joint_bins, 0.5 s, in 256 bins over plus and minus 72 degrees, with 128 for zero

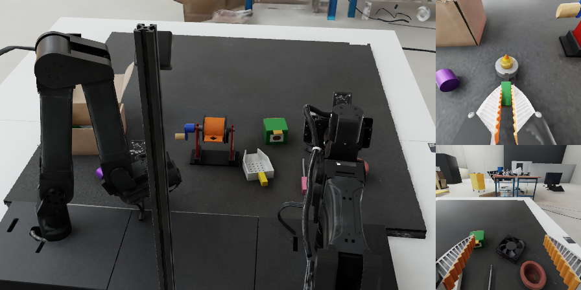R joints 0 1 0 -5 -1 -2, 243 -299 201, 99 -7 -10, -7 -100 2, 90. L joints -69 100 14 16 -58 -64, 203 145 33, 85 12 -51, 11 -99 -5, 12. Camera -727 -118 813, 81 7 -59, 8 -100 0

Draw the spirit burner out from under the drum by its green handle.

128 128 128 128 128 128 255 128 130 128 130 128 128 0
